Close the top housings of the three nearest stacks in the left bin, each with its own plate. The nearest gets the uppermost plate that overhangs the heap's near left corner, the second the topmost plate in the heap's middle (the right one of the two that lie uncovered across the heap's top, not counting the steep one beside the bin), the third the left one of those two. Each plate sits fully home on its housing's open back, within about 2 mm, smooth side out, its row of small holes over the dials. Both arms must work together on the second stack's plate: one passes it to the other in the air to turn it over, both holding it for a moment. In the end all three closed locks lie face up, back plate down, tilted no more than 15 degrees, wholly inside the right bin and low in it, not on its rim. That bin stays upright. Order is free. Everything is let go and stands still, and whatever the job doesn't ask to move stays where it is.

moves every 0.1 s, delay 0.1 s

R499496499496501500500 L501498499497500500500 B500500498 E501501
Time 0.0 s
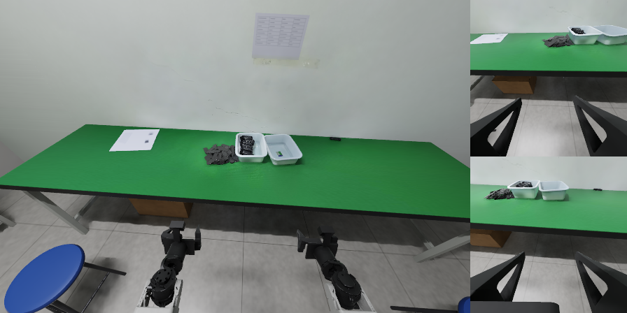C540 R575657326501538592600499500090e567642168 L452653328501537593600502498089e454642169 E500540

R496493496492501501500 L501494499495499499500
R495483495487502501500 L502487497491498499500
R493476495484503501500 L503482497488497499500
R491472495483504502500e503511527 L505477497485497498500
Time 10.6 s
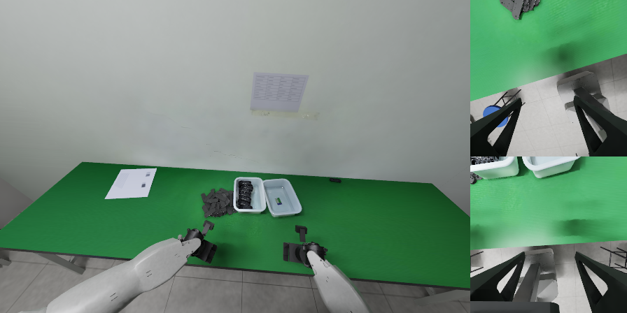C541 R572696319505593536599500485090e604648197 L467694321500597522592508463089e387621238 E500540

B520499500
B520499500
B520499500
B521498500
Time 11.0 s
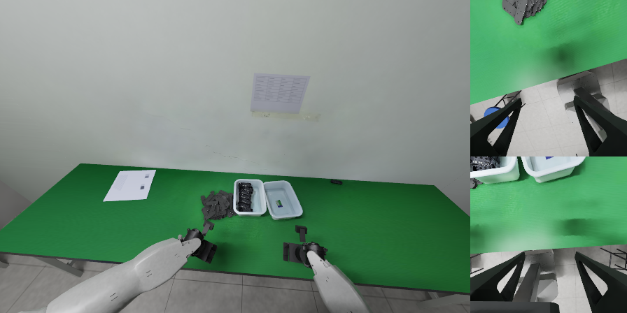C540 R572697316505593536599500485090e604648194 L467695318500597522592508463089e388621235 E500540

B521498500
B521498500
B520498500
B520499500
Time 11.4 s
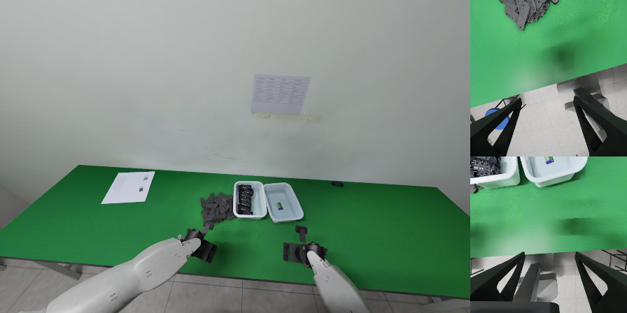C540 R570695316506593536599500484090e600647193 L465693318500597522592508462089e384620237 E500540

B520499500
B520499500
B520499500
B521498500
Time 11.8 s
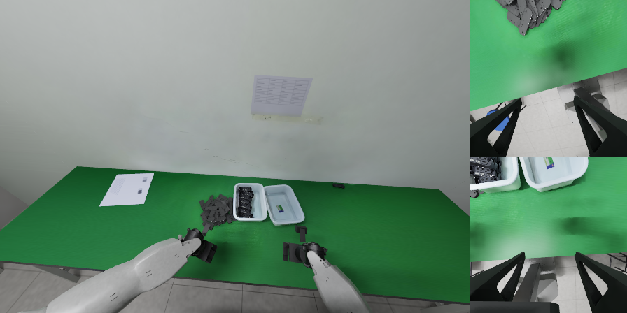C539 R571695317505593536599500485090e602646195 L466693319500597522592508462089e386619237 E500540

B521498500
B521498500
B521498500
B520499500
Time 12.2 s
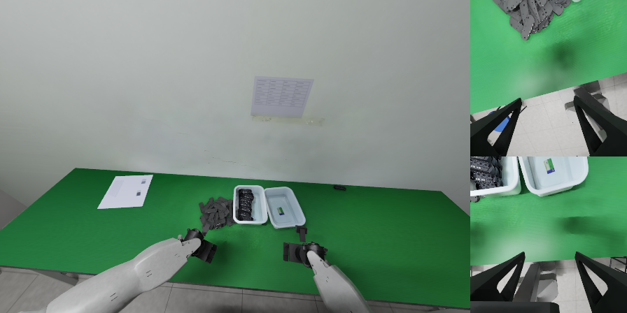C541 R569698315505593536599500485090e602649193 L464696317500597522592508463089e385622234 E500540

B520499500
B520499500
B520499500
B520498500
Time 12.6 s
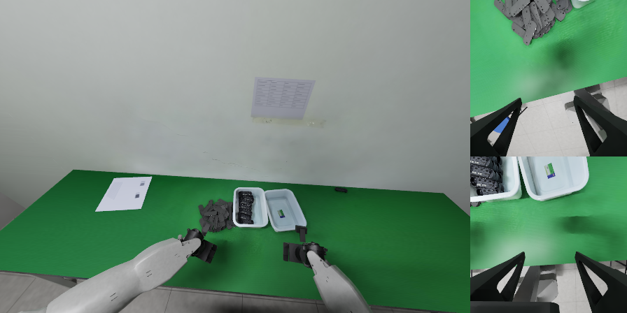C540 R571696317505593536599500486090e604647195 L466694319500597522592508463089e387620236 E500540

B520498500
B520498500
B521498500
B521499500
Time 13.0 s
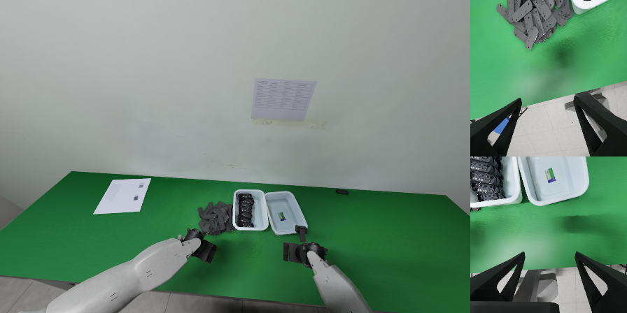C541 R568701315505593536599500485090e600653193 L463700317500597522592508463089e383626234 E500540

B521499500
B521499500
B520499500
B520498500
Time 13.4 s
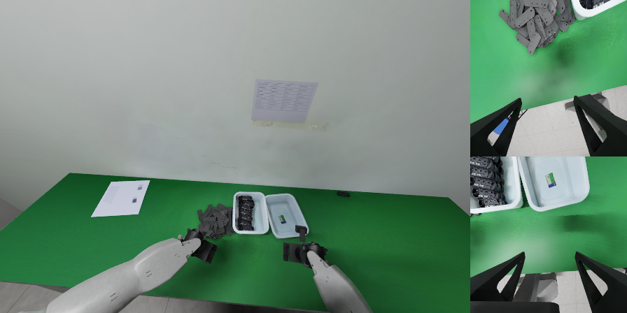C540 R569700320506593536599500484090e599651198 L464698324500597522592508461089e383625242 E500540

B520498500
B520498500
B521498500
B521499500
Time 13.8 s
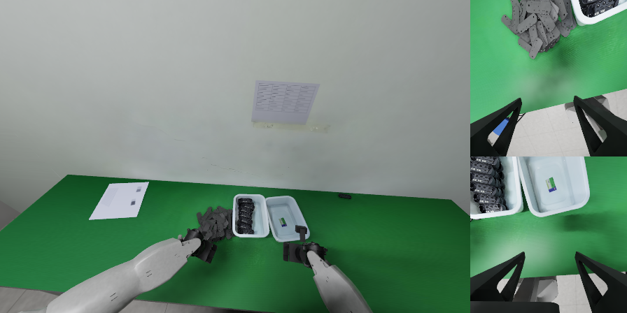C540 R572698315506593536599500484090e602650193 L467696319501597522592508461089e386623237 E500540

B521499500
B520499500
B520499500
B520499500
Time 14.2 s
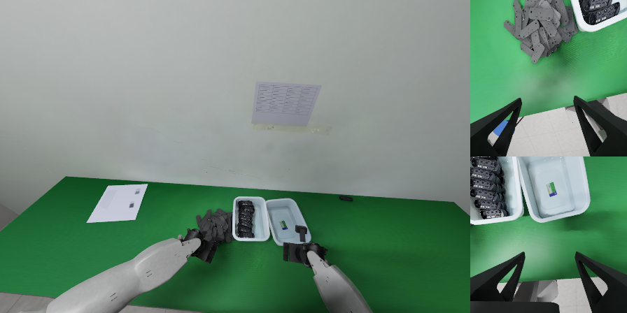C541 R571698320505593536599500485090e603649198 L466696321500597522592508463089e387622238 E500540

B520498500
B521498500
B521498500
B521498500
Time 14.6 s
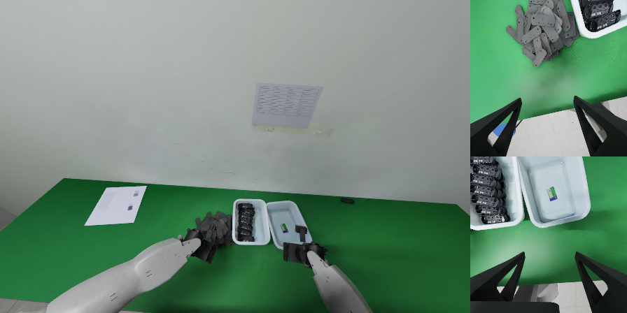C541 R572699318505593536599500485090e603650196 L467697320500597522592508462089e387623238 E500540

B520499500
B520499500
B520499500
B520499500
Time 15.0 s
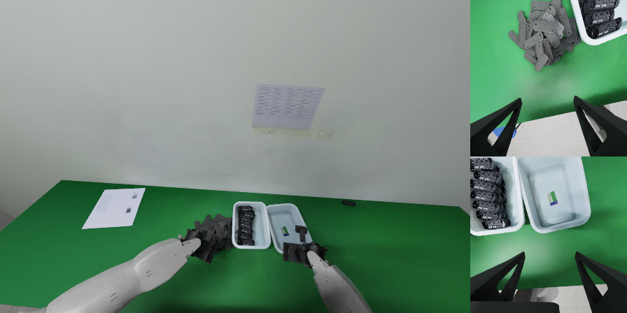C541 R570698316505593536599500485090e601650194 L465696318500597522592508463089e385623235 E500540

B521498500
B521498500
B521498500
B520498500
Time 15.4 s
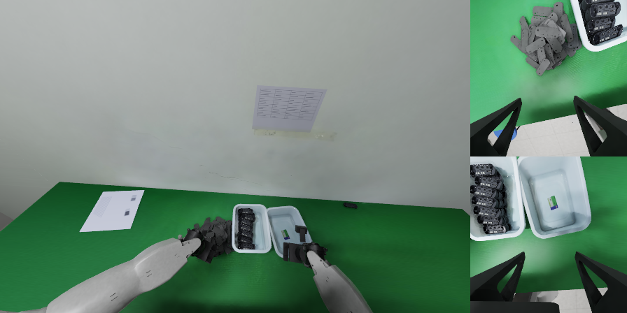C541 R574699316505593536599500486090e607650194 L469697316500597522593508463089e390623233 E500540

B520499500
B520499500
B520499500
B521499500
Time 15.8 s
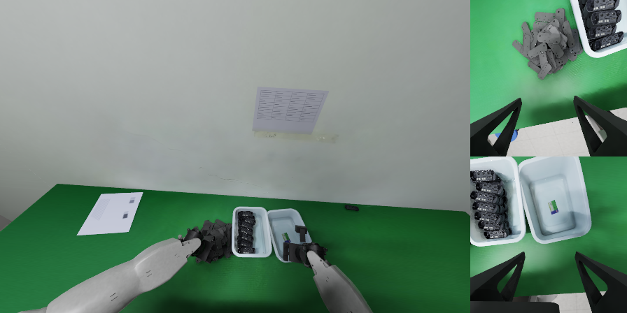C540 R570696316505593536599500486090e604648195 L465694317500597522593508464089e387621233 E500540

B521498500
B521498500
B515498500
B510499500
